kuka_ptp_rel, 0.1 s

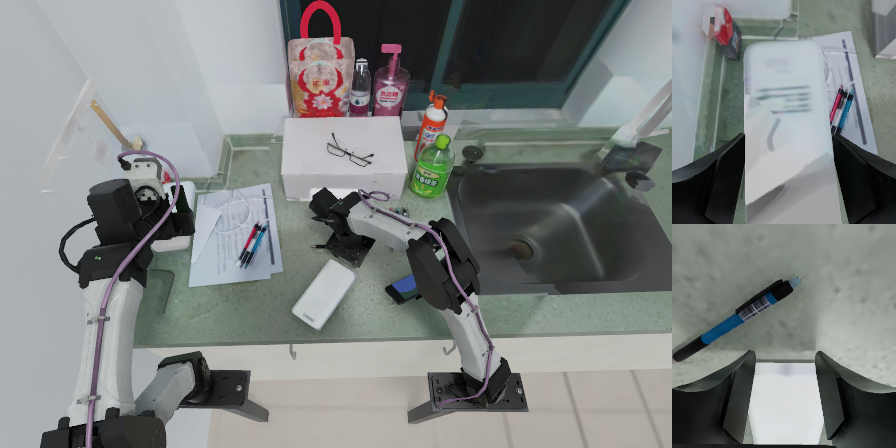R joints 43 129 100 -58 15 76, 325 -21 24, 22 -15 -96, -55 -83 1, 52. L joints 12 57 59 -33 6 4, 307 358 264, 85 7 -51, 8 -100 0, 73. Camera -115 4 920, 52 1 -85, 1 -100 0

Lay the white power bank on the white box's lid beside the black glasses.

R: PTP_REL {A1 0.15, A2 -0.11, A3 -0.34, A4 0.33, A5 -0.19, A6 -0.11}
R: GRIP(50.8)
L: PTP_REL {A1 0.00, A2 -0.17, A3 0.05, A4 0.11, A5 0.10, A6 0.01}
L: GRIP(58.0)
